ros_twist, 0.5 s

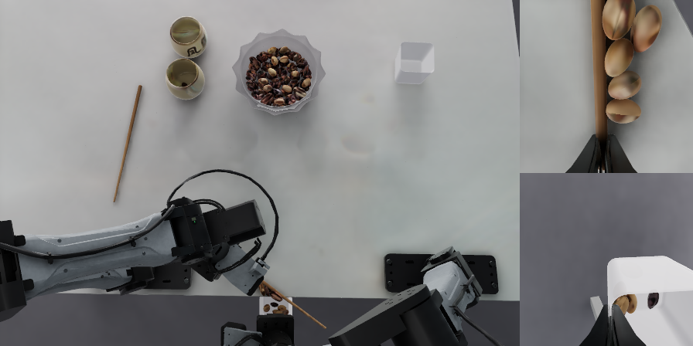R -105 28 -68, 28 9 -96, 96 0 28, 2. L 30 116 14, -11 -12 -99, -82 58 2, 6. Camera -14 12 872, 23 5 -97, 1 -100 -4

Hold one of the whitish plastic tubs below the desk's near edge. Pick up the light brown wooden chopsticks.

right_twist: {linear: {x: -0.001, y: 0.053, z: -0.001}, angular: {x: 0.00, y: 0.00, z: 0.00}}
right_gripper: {position: 0.000}
left_twist: {linear: {x: -0.028, y: 0.014, z: 0.000}, angular: {x: 0.01, y: -0.02, z: 0.03}}
left_gripper: {position: 0.002}
